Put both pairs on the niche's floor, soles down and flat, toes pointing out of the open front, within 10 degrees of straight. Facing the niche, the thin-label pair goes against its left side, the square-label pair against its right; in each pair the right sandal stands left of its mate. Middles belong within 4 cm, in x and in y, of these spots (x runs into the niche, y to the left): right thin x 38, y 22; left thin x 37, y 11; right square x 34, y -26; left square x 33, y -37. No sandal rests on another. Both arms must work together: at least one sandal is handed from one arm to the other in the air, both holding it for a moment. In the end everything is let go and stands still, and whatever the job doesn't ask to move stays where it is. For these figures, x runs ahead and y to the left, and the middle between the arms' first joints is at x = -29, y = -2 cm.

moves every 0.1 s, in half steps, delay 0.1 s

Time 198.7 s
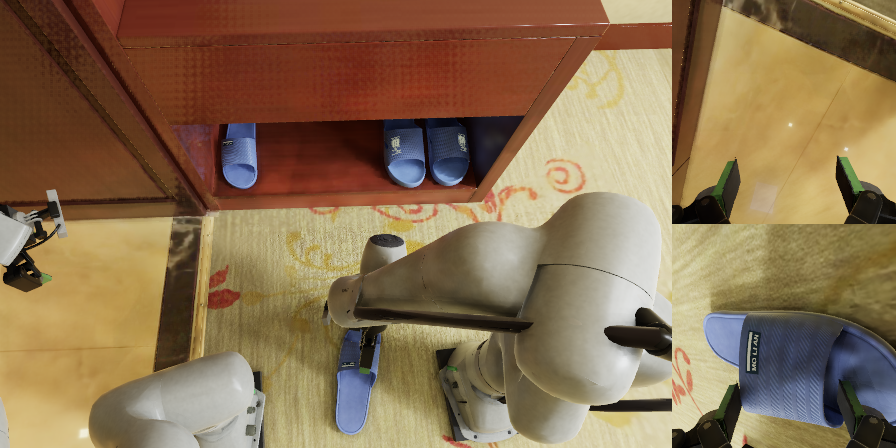C566 R516765275490582443513558581087e565607278 L359689310490599506547510412087e438614211

L460522452501496522500
L455524459500500517500
L456520468501502515500
L460514475502504511500
L462508480501508509500
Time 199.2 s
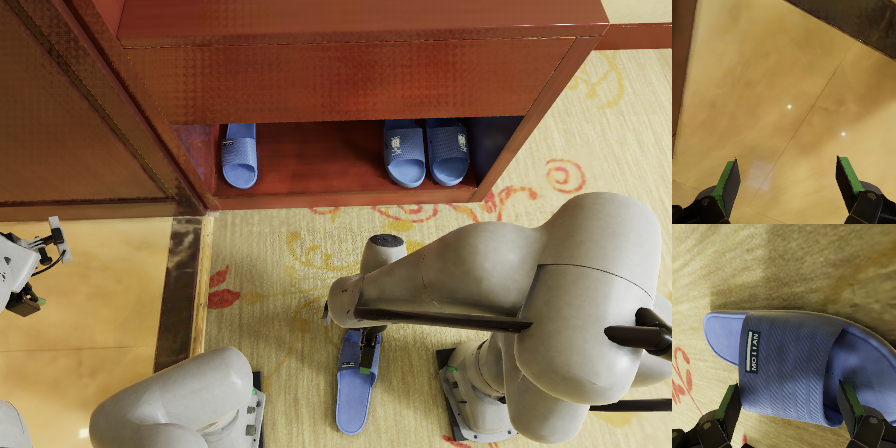C566 R517765275490582443513557581087e565607278 L354695301481598504550513414087e444617208

L465504486502510507500
L466500488502508507500
L467500491502508507500
L467500491499508508500
L467500491499508508500
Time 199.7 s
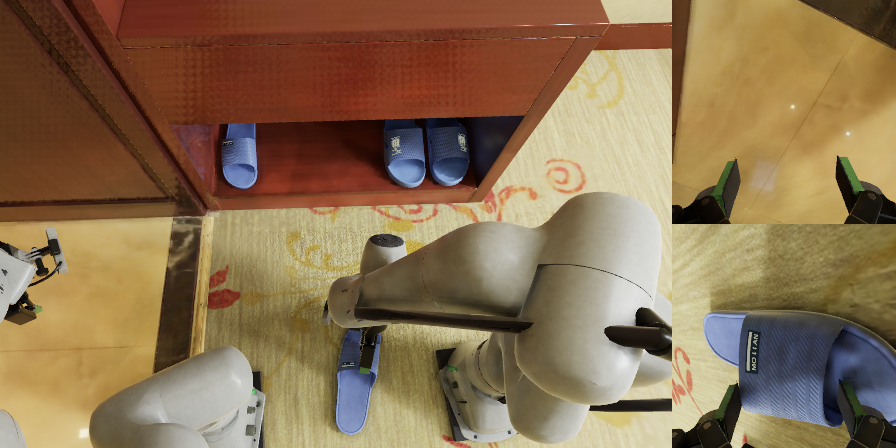C566 R517765275490582443513557581087e565607278 L351698299481598506547514413087e443617207

L467500491499508508500
L469496491500506506500
L473492493498504506500
L474490495498504506500
L475488498497504508500
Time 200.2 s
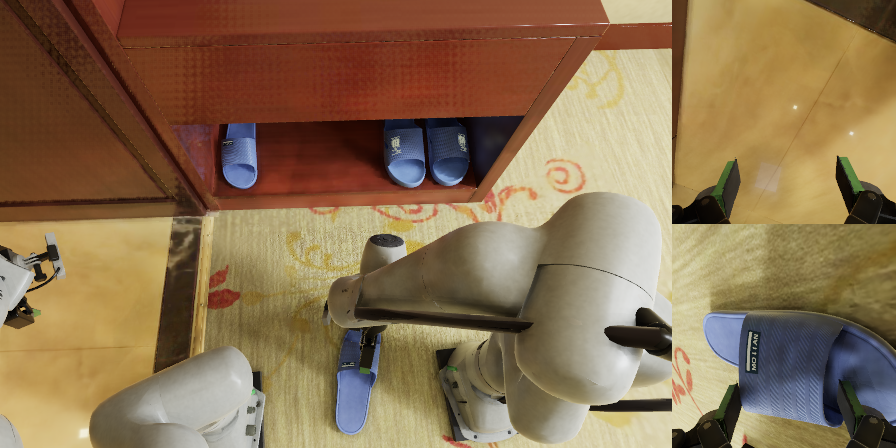C566 R517765275490582443513557581087e565607278 L350700298481598507545515412087e443617206

L475488498497504508500
L475488498497504508500
L478490497498502506500
L482492496
L487494500
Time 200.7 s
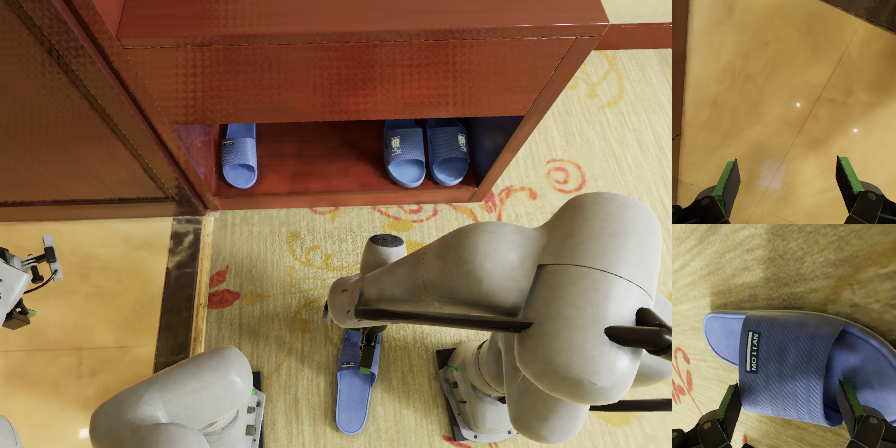C566 R517765275490582443513557581087e565607278 L348699298480598508543516411087e444617207

L491496501
L494498504
L495500502
hold
hold
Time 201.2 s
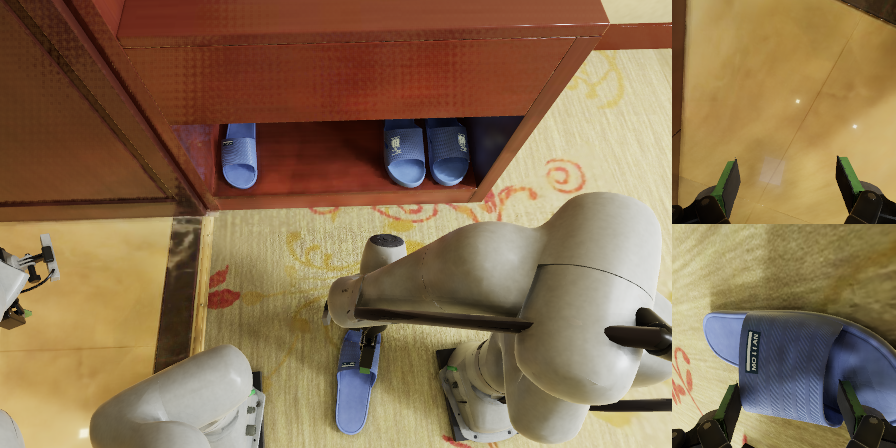C566 R517765275490582443513557581087e565607278 L347699298478597506543515411087e444616208

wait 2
L504498501
L504498501
L504498501
L504500501
L504500501
R498500493 L504500501
R498498489500502500500 L504500501
R496500486 L504500501
R497502484500504500500 L504500501
R499502485 L504500501
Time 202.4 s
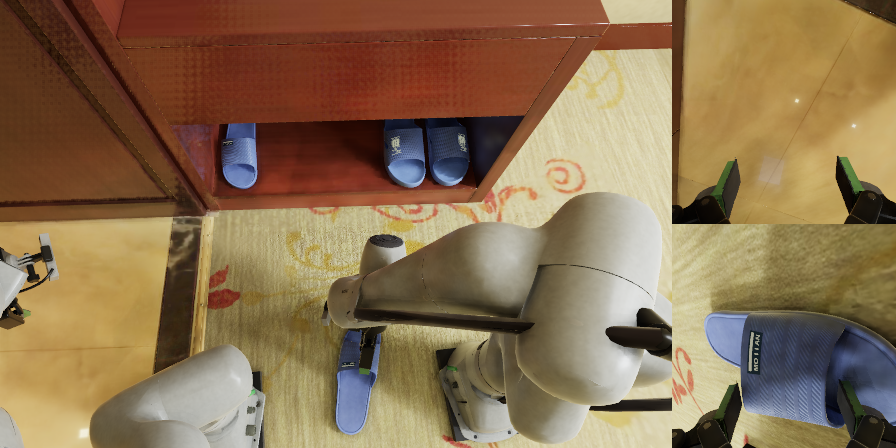C566 R516765274491582443514558581087e565607278 L347699298478597506543515411087e444616209

R498502487 L504500501
R500502489 L504500501
R500502489 L504498501
R500502489 L506498502
R500502489 L506498502
R501502492 L506498502
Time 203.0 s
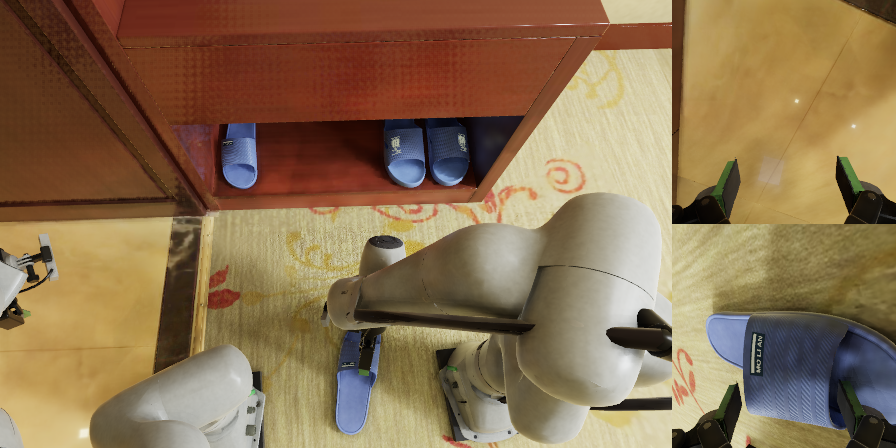C566 R516765274490582443515558580087e565607277 L346699298478597506543515411087e444616209

R502502494 L506498502
L506498502
L504500501
L504500499
L504502499
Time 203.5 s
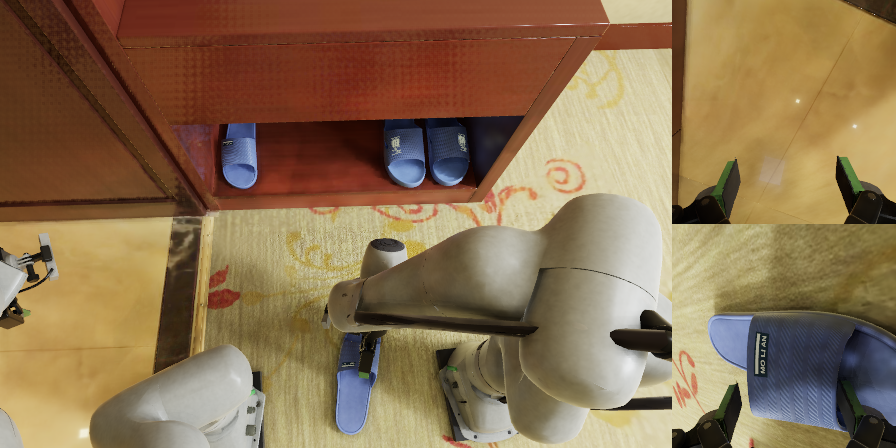C566 R516765272490582443516558580087e565607277 L347698298478597506543515411087e444616209

L504502499
L504504499
L504504499
L503504499
hold
hold
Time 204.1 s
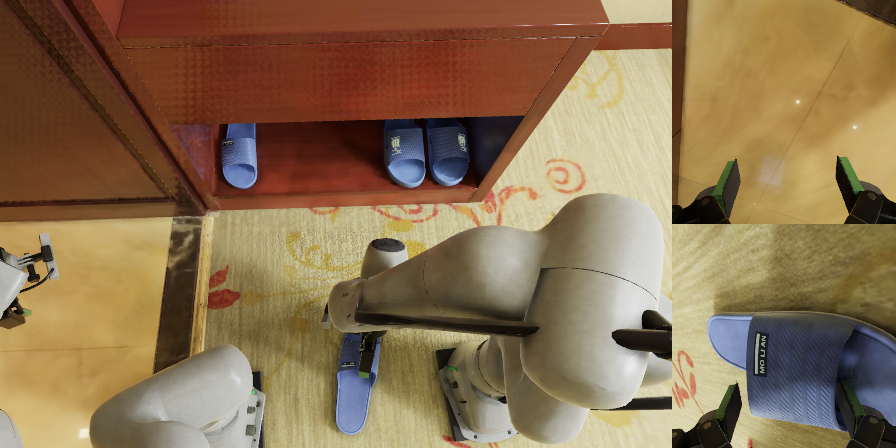C566 R516765273489582443515558580087e566607277 L347699298479597506543515411087e444616208

hold
hold
R500502500500500500460
R500502500500500500460
R500502500500500500460
R500502500500500500460
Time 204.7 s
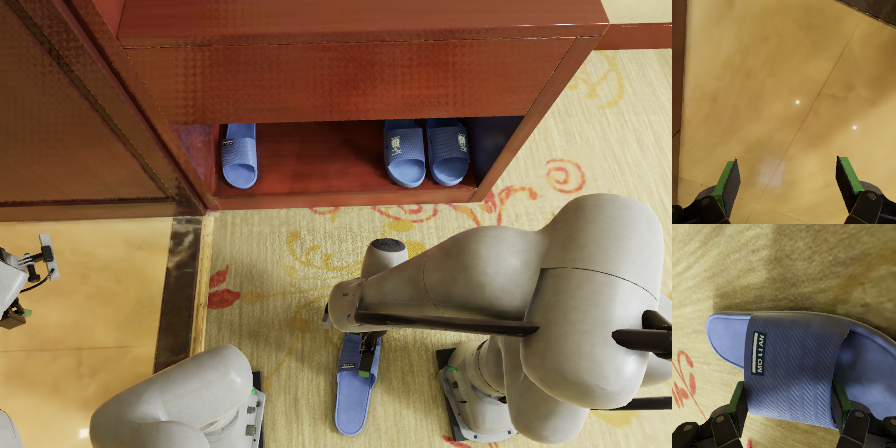C566 R516765273489582443515558580074e566607277 L347699298479597506543515411087e444616208

R500502500500500500460
R500502500500500500460
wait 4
R499482502
R499460504500504500490
R486432523502516501490
R472406543503528503490
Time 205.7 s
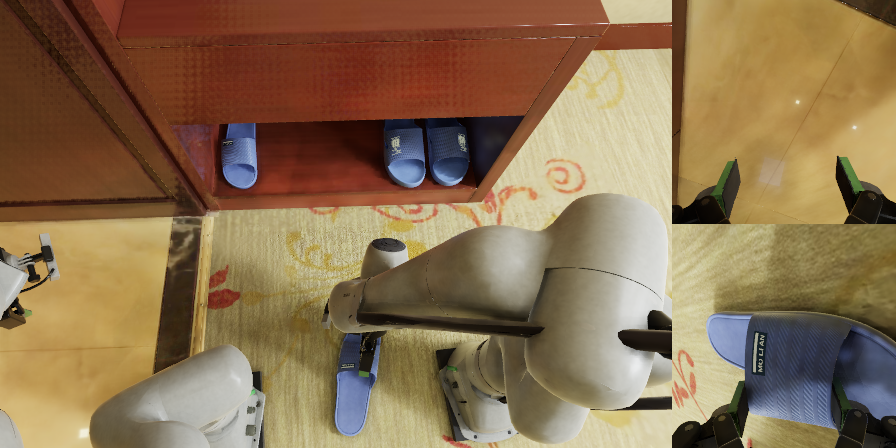C566 R516764273489582444514557581073e569606277 L347699298479597506543515411087e444616208

R458392566506542506490
R450388582510550508490
R451396587513554507490
R453406585513554505490
R456420582514554503490
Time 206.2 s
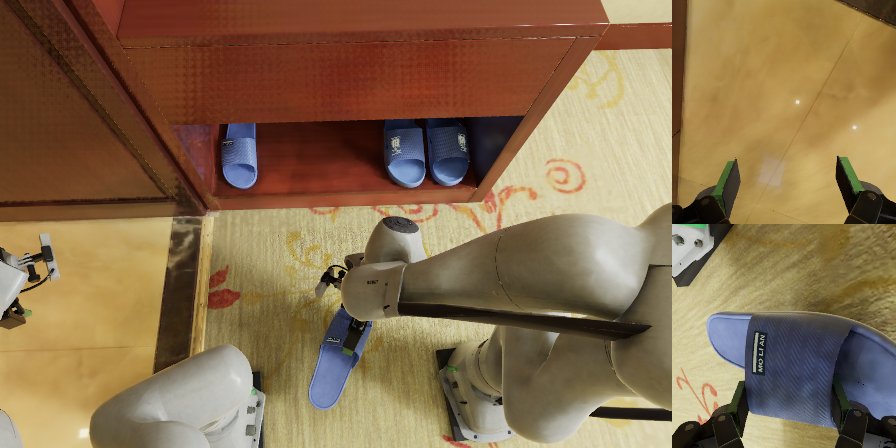C566 R507748285473584454533553578073e589604275 L347699298479597506543515411087e444616208

R459430581515554501490
R460438577515554499490
R463442576513554498490
R465444570513552498490
R468446567511552498490e512504453
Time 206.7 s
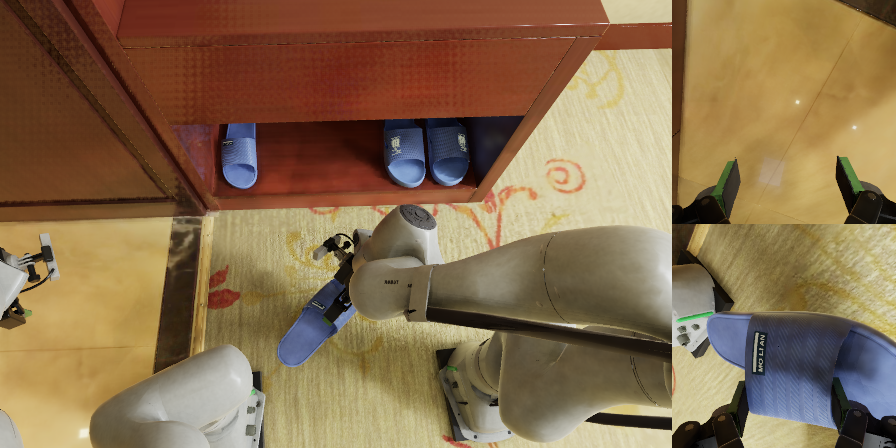C566 R498737299458587474557547567073e600605269 L347699298479597506543515411087e444616208

R469448563511554500490e506502453
R470450562511554500490
R476462545506540500490
R483472524502524501490
R489482513500512500490
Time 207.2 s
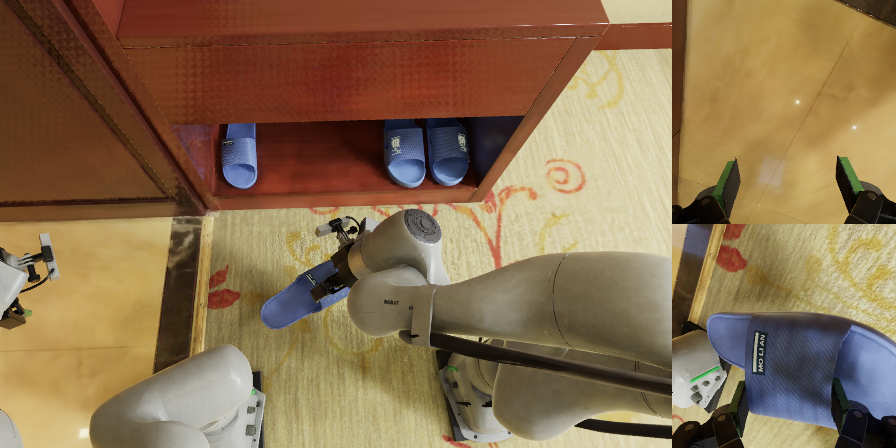C566 R493730309454588494574543552072e601606263 L347699298479597506543515411087e444616208

R492484510498508499490
R493486508498506499490
R494486506
R492486504
R493490502
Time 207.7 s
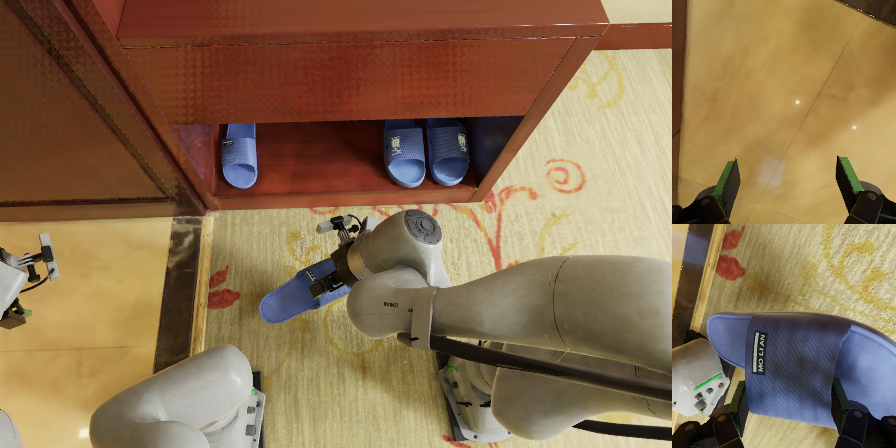C566 R493729310453588496576543548072e601606262 L347699298479597506543515411087e444616208

R496494499
hold
hold
hold
hold
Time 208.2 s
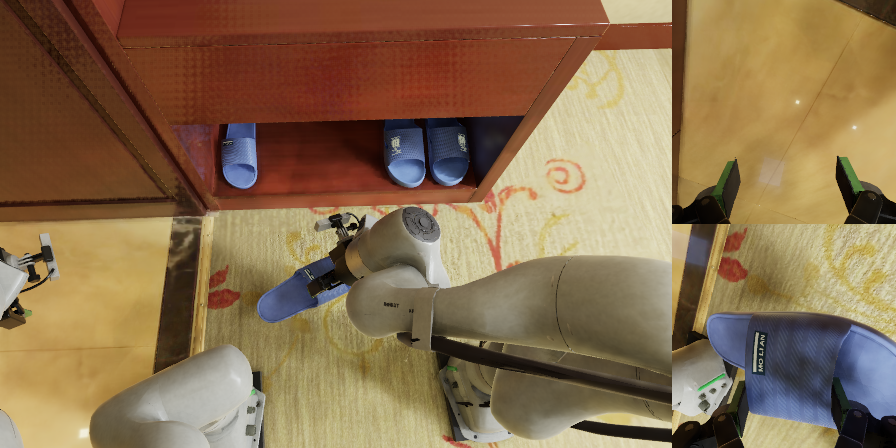C566 R492728311454589495577543548072e601606261 L347699298479597506543515411087e444616208

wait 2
R495496507502510501490
R493490514504520499490
R486482527508532501490
R482478534512542502490
R478476539513548505490
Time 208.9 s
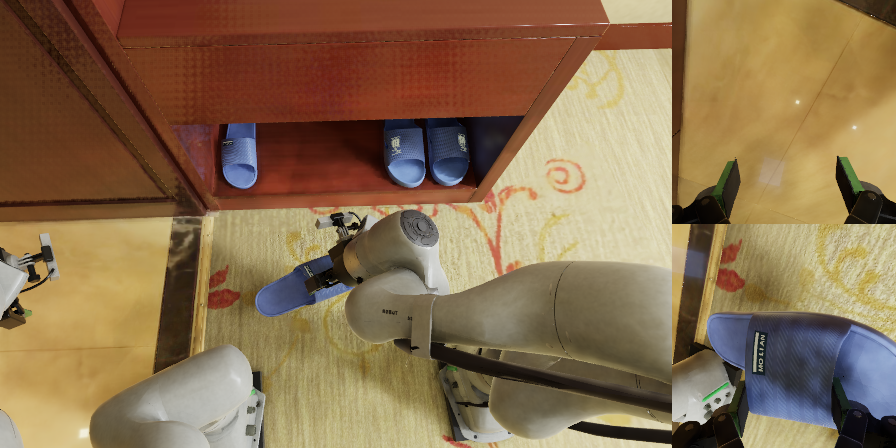C566 R491726312454589501581542540072e600606259 L347699298479597506543515411087e444616208

R477476541513552505490
R477480543513552507490
R478482545513552507490
R475484546509552510490
R472486550509552512490
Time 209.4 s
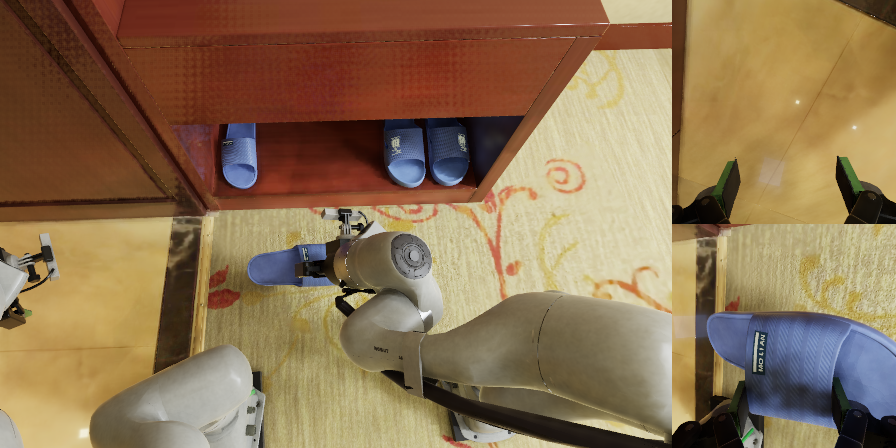C566 R487721319455586523589543515072e594606251 L347699298479597506543515411087e444616208

R467488552508552513490
R464488553508552513490e411512458
R461490556505552515490
R459490558505550517490
R458486566506550519490
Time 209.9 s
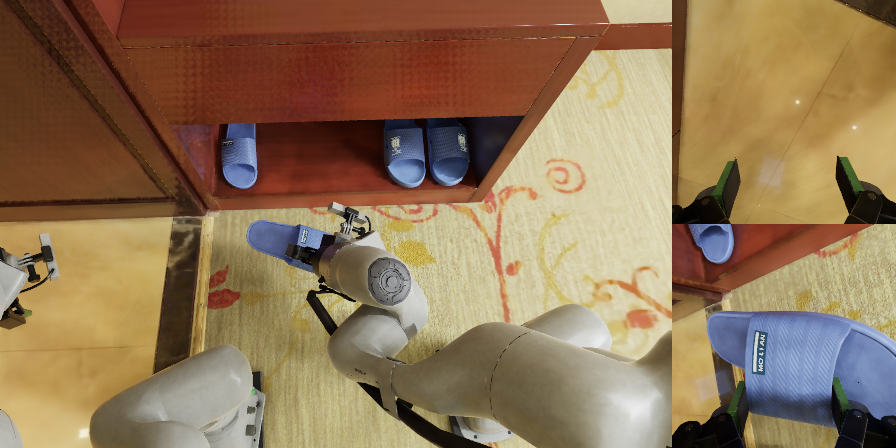C566 R483719328461582542586549486072e581609241 L347699298479597506543515411087e444616208

R457484570505550521490
R457482580507550522490
R457480587508550520490
R456480595509548518490
R455480599509548516490
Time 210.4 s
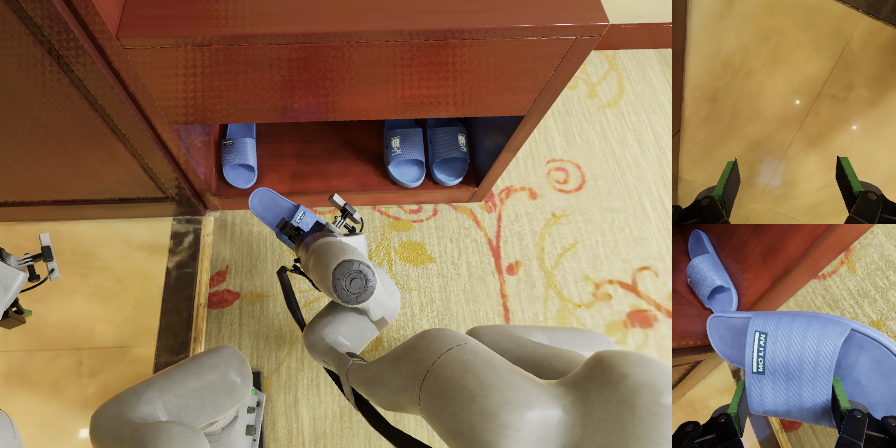C566 R477720340468578554572557460072e563614237 L347699298479597506543515411087e444616208

R463480582508538513490
R460482584507534511490
R459484585506534513490
R456484589506534513490
R454488594505534515490e404566507
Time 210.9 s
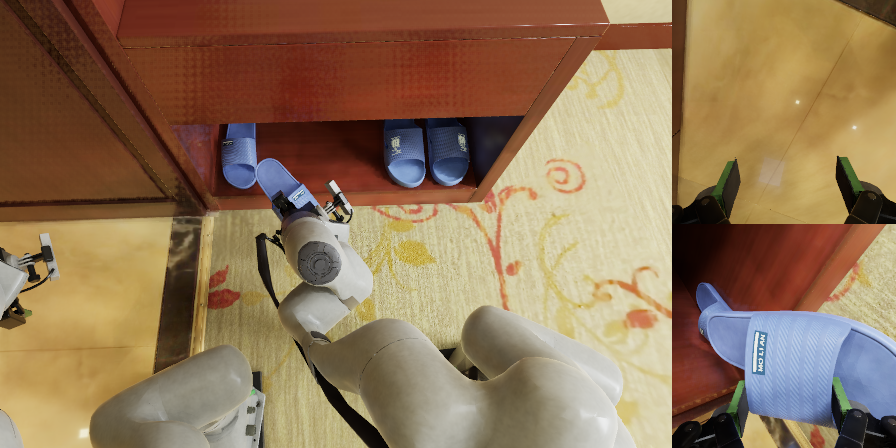C566 R473722356479576562556561444072e545622237 L347699298479597506543515411087e444616208

R451490597505534515490
R448490600505534515490
R452486576508524513490
R449486578507524515490
R447488579507524517490
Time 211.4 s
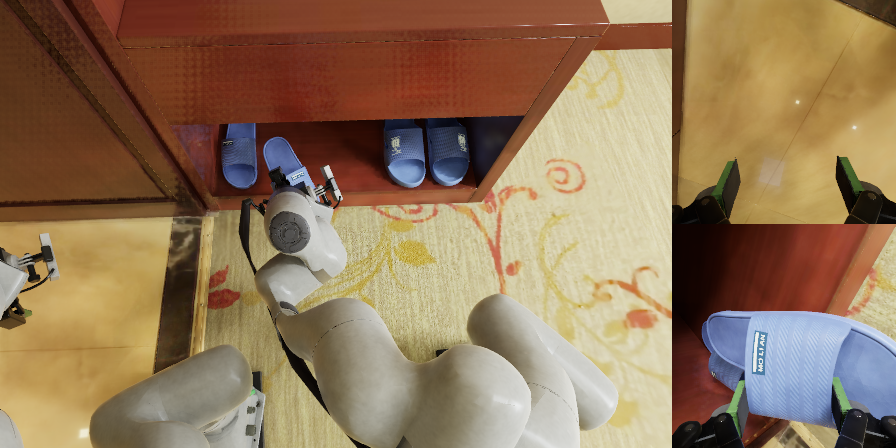C566 R470726372489576564541562433072e530631243 L347699298479597506543515411087e444616208

R442492588505528521490
R444484576506520519490
R444486580506520519490
R441488583505522521490
R437490590505524523490
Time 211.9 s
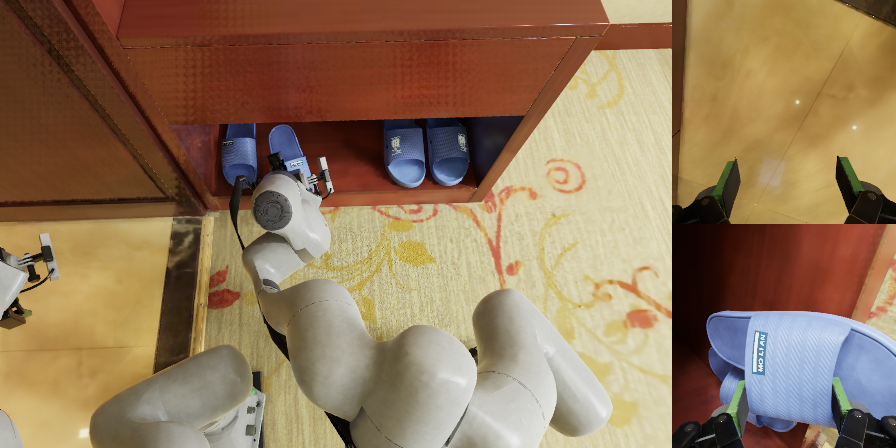C566 R467731384495577564526563427072e520640250 L347699298479597506543515411087e444616208

R441482572508518520490
R439484576508516520490
R438486574508516520490
R438482567505514521490
R438482567506510519490
